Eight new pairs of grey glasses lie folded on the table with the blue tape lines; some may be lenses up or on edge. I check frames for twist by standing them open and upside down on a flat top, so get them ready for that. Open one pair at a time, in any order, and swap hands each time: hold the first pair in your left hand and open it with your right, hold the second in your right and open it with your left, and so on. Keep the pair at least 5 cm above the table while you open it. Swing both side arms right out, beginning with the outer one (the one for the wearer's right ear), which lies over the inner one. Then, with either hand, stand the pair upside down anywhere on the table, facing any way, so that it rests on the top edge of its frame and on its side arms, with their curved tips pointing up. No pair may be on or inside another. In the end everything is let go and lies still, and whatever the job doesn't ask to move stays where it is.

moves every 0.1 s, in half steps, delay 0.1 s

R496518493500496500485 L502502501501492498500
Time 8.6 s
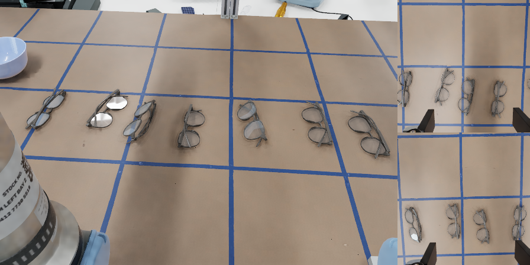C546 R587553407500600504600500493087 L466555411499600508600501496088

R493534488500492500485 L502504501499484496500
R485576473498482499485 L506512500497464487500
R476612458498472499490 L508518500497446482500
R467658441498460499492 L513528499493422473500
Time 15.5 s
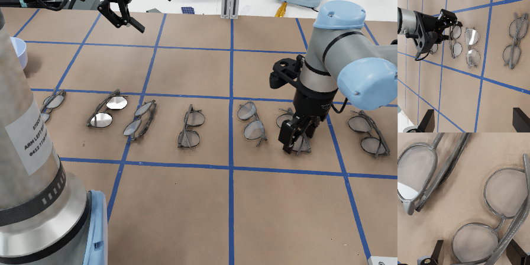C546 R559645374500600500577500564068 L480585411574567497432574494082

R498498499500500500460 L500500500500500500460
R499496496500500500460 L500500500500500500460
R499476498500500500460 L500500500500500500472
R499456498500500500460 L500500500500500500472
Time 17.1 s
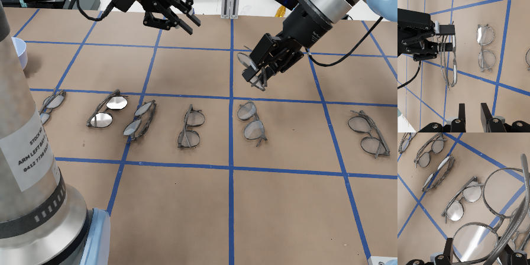C546 R527606388438578491563557553052 L500590411574568497432573494020

R456466523494504527490 L549514495
R475480514498502516490 L528508495
R488488507498502508490 L515506498
R495494505 L509504498
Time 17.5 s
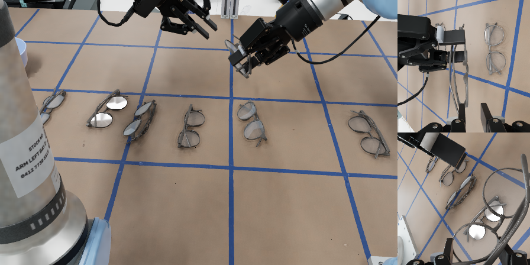C546 R520602391427567490555567550052 L508592410574568497432573494020

R497496503 L504504499
R498496501 L502502499
hold
hold
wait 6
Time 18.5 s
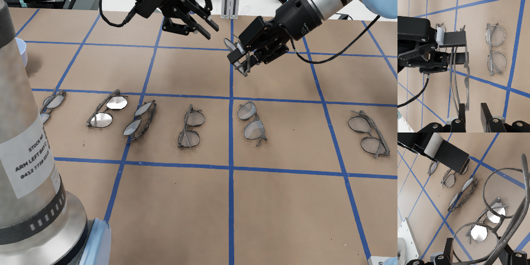C546 R519601391426566490555568549052 L509592410574567497432573494020

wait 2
L506504500
L513508497
L526516495502500499500
L537522494
L545530494
L549536495
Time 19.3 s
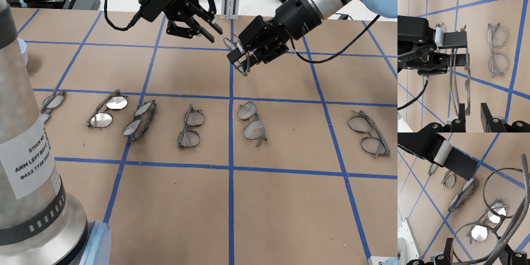C546 R519601391426566490554568549052 L511594409574567497433574494020

L543534495
L536530498
L525520499502500501480
L516512500502500501480
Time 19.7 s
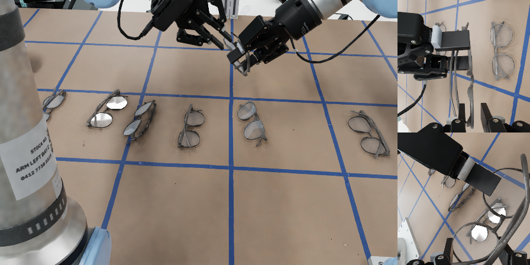C546 R519601391426566490554568549052 L517598409574567497433574494020

L508506500502500501480
L504504501
L502502501500500500490
hold
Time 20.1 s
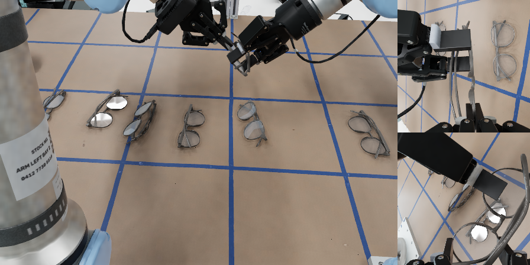C546 R519601391426567490555568549052 L518599408574567498433574495004

hold
hold
R500500500500500500518
R500500500500500500518
R504498501502500501518
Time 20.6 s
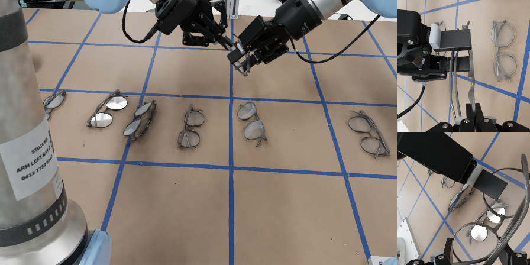C546 R519601391426567490555568549052 L518599408574567498433574494004

R506494502502500501518
R524480505502500501518
R540466507
R555454511496502499500
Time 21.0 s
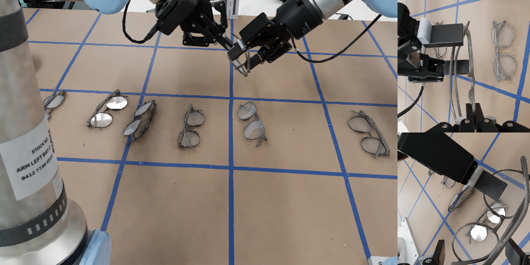C546 R520600392426566490554568550070 L518599408574567498433574494004

R564444516494504498500
R558456531478518496460
R548470545464532494460
R535488560448548494460
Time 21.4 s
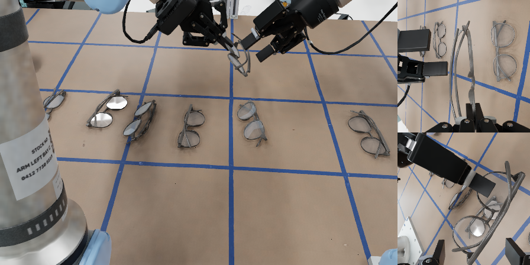C546 R527595393426566490556569546070 L518599408574567498433574494004

R526502572438560491490
R518510569440558491460
R514512562444552493474
R508510546460538495489
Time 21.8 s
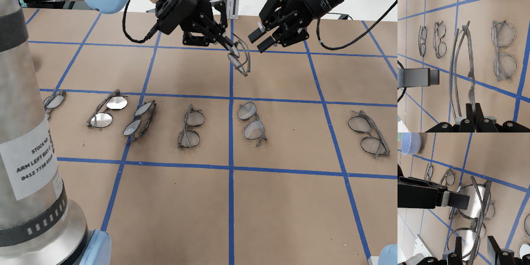C546 R530594401426567491565574516031 L518599409574567498433574494004

R506506529474524497490
R504504516486514498495
R504502509494506498500
R503502505
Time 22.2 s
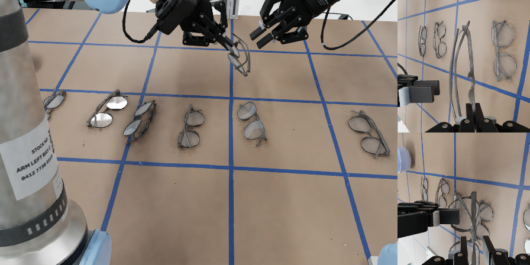C546 R531595405426567491567574498020 L518599409574567498433574494004

R501500504
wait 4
R492510500499500502500
R482520499
R473526499501500504500
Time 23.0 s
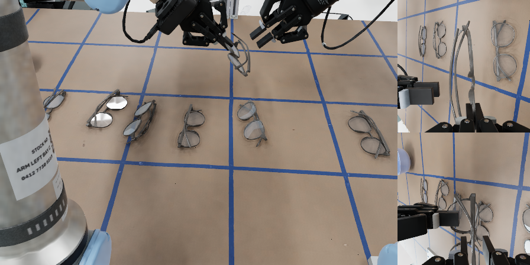C546 R530595406426567491567574497020 L518599409574567498433574494004

R468532495
R473526494499500504480
R481518495499500502480
R487512496499500502480
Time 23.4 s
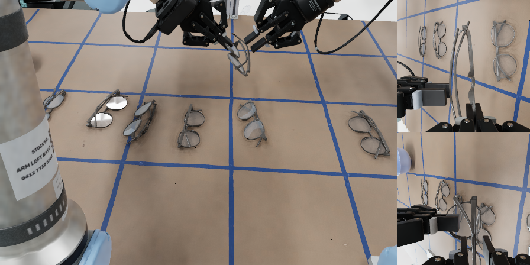C546 R527598406425566492566575498020 L518599409574567498433574494004

R493506496
R502498499504504501488 L500500500496496499496
R509490498508508500500 L500500500492492500496
R525472501518514497500 L500498500481482501496
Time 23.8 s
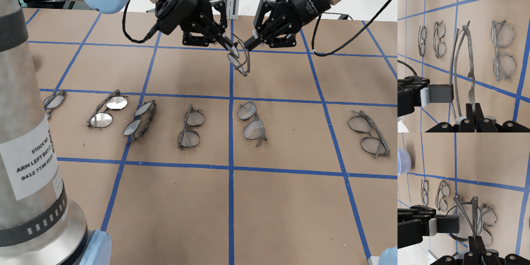C546 R526599405425565492566575498003 L518599409574567498433574494004

R537456502526522495500 L500498500471474500496
R550440506537528494497 L500498500458464501496
R560428509545534494497 L500498500450456500496
R565422512552538494497 L500498500444450501496
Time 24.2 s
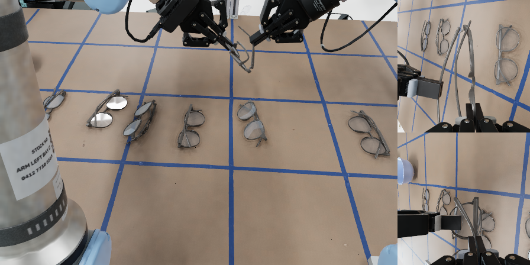C546 R530594406426567505567574500003 L518599408574567498434572479004

R567418513556540493497 L500498500441446502496
R563424513555540495497 L500498500443448503496
R557430512552538494497 L500498500446450501496
R545446509542530497497 L500498500456460502496
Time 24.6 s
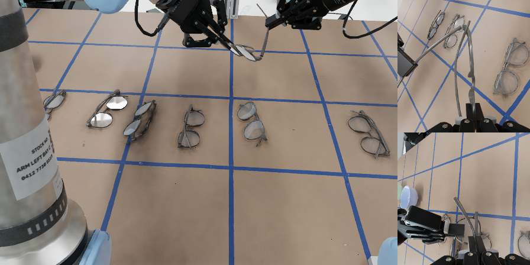C546 R537585408430565531569572506003 L518599408574567498441563450004

R533460507534524497497 L500498500465468500496
R522474502521516498497 L499500502477478500496
R514486502513510499497 L499498502485486500496
R509494498506506500517 L499498502494492500496
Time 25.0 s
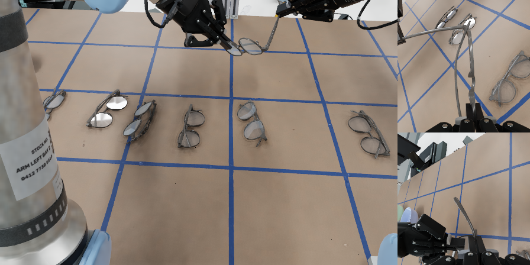C546 R542579409436560548571570509003 L518599408574567497449554432004

R504498499502504501517
R508496486500502500517 L499500502504504499496
R511494474498500501517 L499500502510510501496
R525496449494498500511 L500500500525522499496
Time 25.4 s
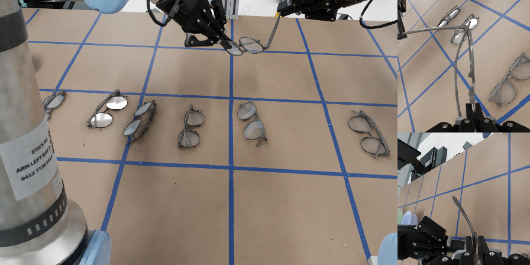C546 R543578409437559550571569509015 L518599408574567498451553431004

R535500429491496502500 L500500500537534500496
R540520416487494503500 L499500502552548498496
R540540409484494504500 L499500502565558498496
R516564428480490505500 L499500502575568498496
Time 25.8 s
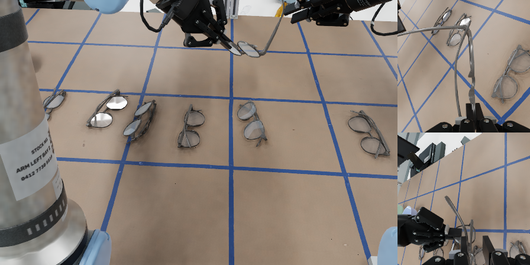C546 R546579402436560547571570507020 L518599408574567498443561446004

R492580448477488506500 L499500502582572498496
R453586481475486508500 L499500502584574499496
R421588507475486508500 L499500502584576499496
R395580520483490508500 L500502500577570499496
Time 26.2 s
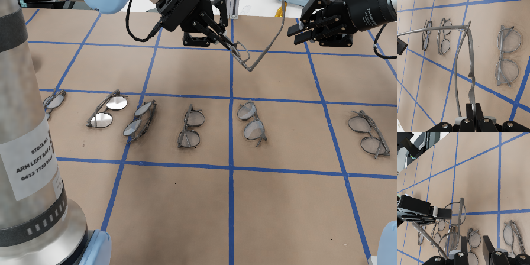C546 R546587395432563539569572504020 L518599408574567498433573486004

R379570530492496508500 L500502500571566497496
R389558525498500506500 L500502500557552497496
R402548516503504503500 L500502500546542498496
R431532510506504502500 L499502502530526498496
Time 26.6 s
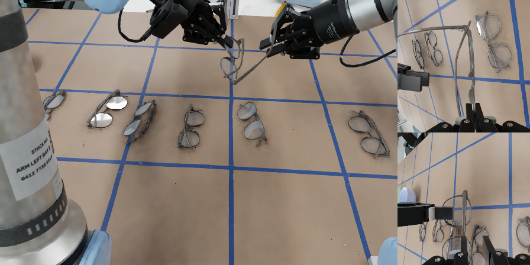C546 R533596398430562534567574502020 L518599408574567498436572527004

R457520505 L498502501519516499496
R477512500 L498502501508508500496
R488508497
R495506496
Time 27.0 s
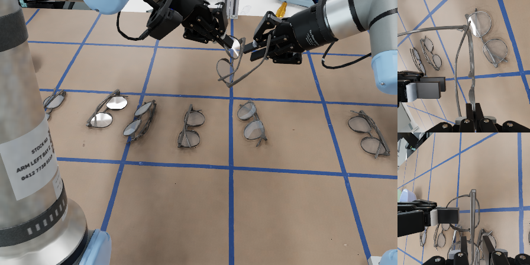C546 R527599400430561537567575503020 L518599408574567498439569539004

R497504497
R499502498
hold
hold
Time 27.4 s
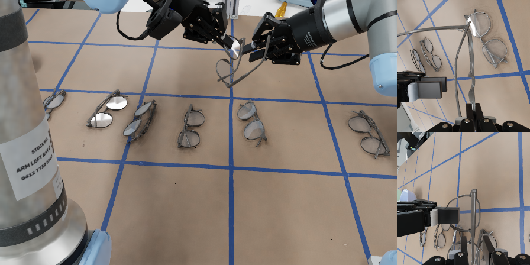C546 R526599399430561537567575503020 L518599408574567498439569540004

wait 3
R491510504498502501500
R479516507499506502500
R474522511499506502500
R468524516499506502500
R475520514499504502480
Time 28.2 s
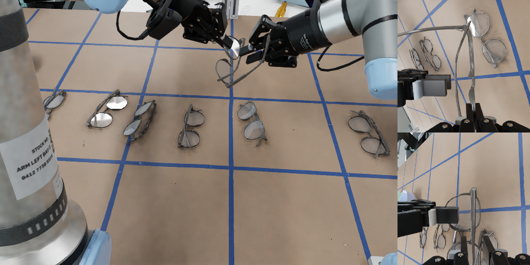C546 R524601400430561537566575501020 L518599409574567497439569540004

R482512512499502502480
R490506507499502502480
R495502505
R499498502496496501488 L501500498504504499496
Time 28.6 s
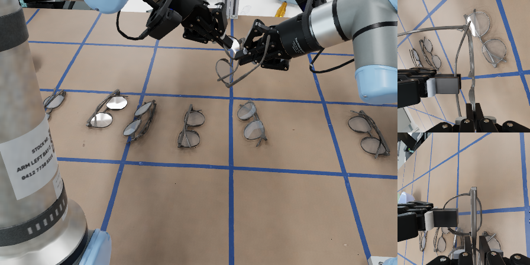C546 R522603401430561538566575500008 L518599409574567498439569540004

R504494501492494500500 L502500499508506500496
R509486496481484501500 L502500499517514499496
R516478494473476501500 L502498501523522498496
R524470490460468503497 L502498499534530499496
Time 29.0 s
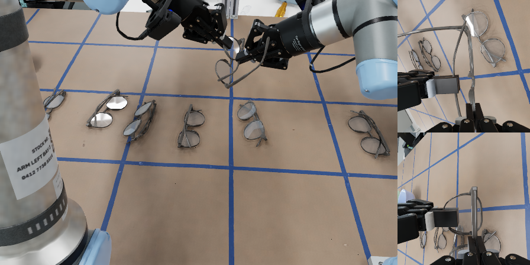C546 R522603401429562534566576499003 L518599409574567498440567543004

R528462489451460503497 L502498499540538499496
R534456489443454505497 L502498499546542498496
R536452489438452505497 L502498499551546498496
R538452492436450507497 L502498499552548498496
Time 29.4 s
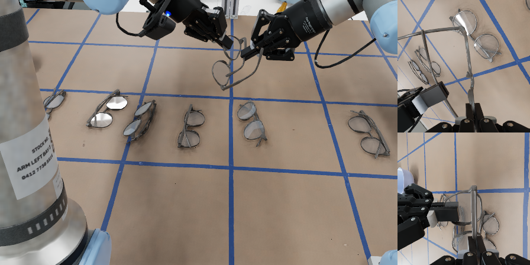C546 R525600399425566510565575495004 L518599409574567498448559561005

R537452494434448506497 L502498499552548498495
R537454496436450507497 L502498499548544499495
R534458499440452508497 L502498499544542498495
R527466501450460507497 L502498499536534498495
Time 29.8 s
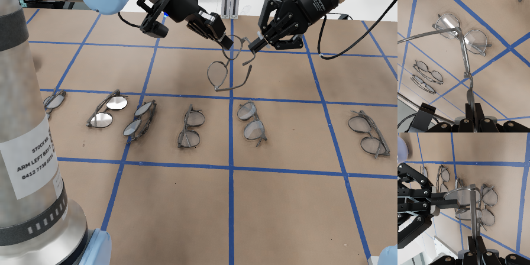C546 R528595398425563478566574489004 L518599409574567498462544581005

R520474502463470506497 L502498499528526497495
R513484504476480504497 L503500497519518499495
R507490504487488503497 L502500499511510499495
R505494504494494500516 L502500499506506500495
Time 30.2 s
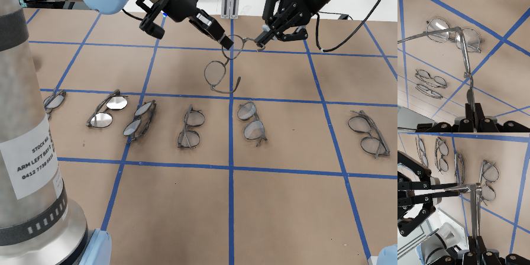C546 R531592398428555457566574484004 L518599409574567498472533590005

R503496505498496501516
R510492509500498500516
R518486516500500500516
R533476524500500500511
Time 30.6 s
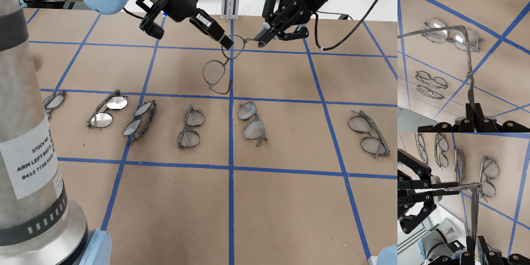C546 R532591398429554455566574484014 L518599409574567498474532591004

R545466531
R547464532
R547466532
R535476522
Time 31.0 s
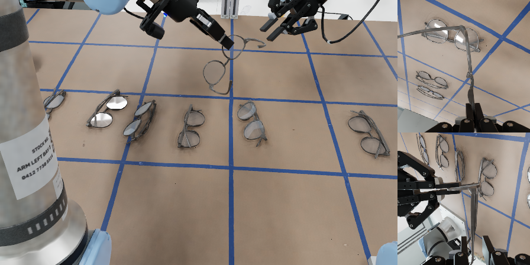C546 R536588401429554455566574484020 L518599409574567498474531591004

R524484517
R514492510
R509496507
R505498505
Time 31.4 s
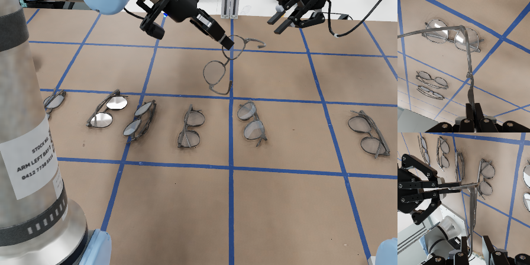C546 R539585403429554455566574484020 L518599408574567498474532591004

R503498503
R503498503
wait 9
R513502491509504498500 L486506513493494509496
R528502483517508499500 L475512524487488517496
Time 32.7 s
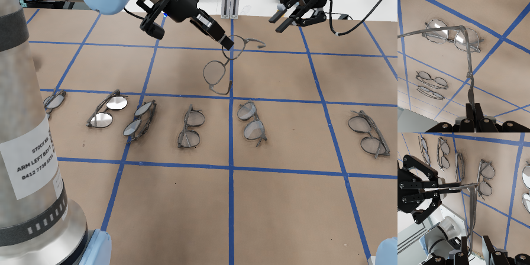C546 R540585403429554455566574484020 L518599408574567498474532591004

R558502464537516496500 L441526554475470539496
R584500451554524494500 L415538580463454556496
R605500438566530496500 L382552610458434575496
R619498432574534496500 L359560631454416591496
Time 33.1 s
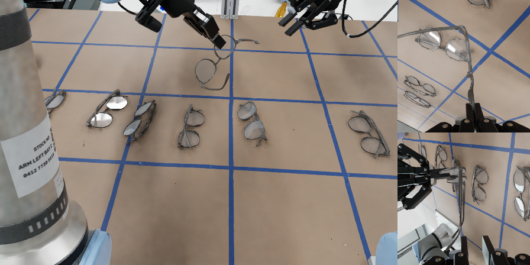C546 R546585400427560466566574490020 L512602414565576498460535585004

R607500437568532496500 L342566647460402599496
R592500445559528496500 L332568654466392605496
R561500461540518497500 L337574650478392602496
R538500475525512499500 L343582643489394597496
